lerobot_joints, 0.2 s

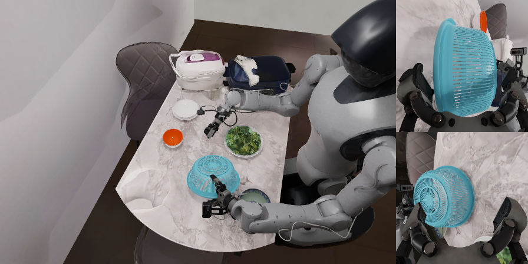R joints -73 -79 96 -95 -32 10 64, 513 -186 130, 63 57 -53, -6 -64 -76, 121. L joints 64 -80 -83 -76 18 0 -56, 536 92 128, 51 -75 -42, -4 -51 86, 120. Camera 644 505 1158, -7 -58 -81, -99 12 0
{"right_j1.pos": -73.3, "right_j2.pos": -78.8, "right_j3.pos": 96.2, "right_j4.pos": -94.5, "right_j5.pos": -31.6, "right_j6.pos": 10.2, "right_j7.pos": 63.8, "right_grip.pos": 100, "left_j1.pos": 63.9, "left_j2.pos": -80.2, "left_j3.pos": -82.6, "left_j4.pos": -76.1, "left_j5.pos": 17.7, "left_j6.pos": 0.4, "left_j7.pos": -55.9, "left_grip.pos": 100}

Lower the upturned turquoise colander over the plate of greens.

{"right_j1.pos": -73.3, "right_j2.pos": -80.9, "right_j3.pos": 93.9, "right_j4.pos": -93.0, "right_j5.pos": -33.3, "right_j6.pos": 10.0, "right_j7.pos": 61.3, "right_grip.pos": 100, "left_j1.pos": 63.7, "left_j2.pos": -78.8, "left_j3.pos": -80.4, "left_j4.pos": -76.7, "left_j5.pos": 21.8, "left_j6.pos": 1.4, "left_j7.pos": -54.5, "left_grip.pos": 100}
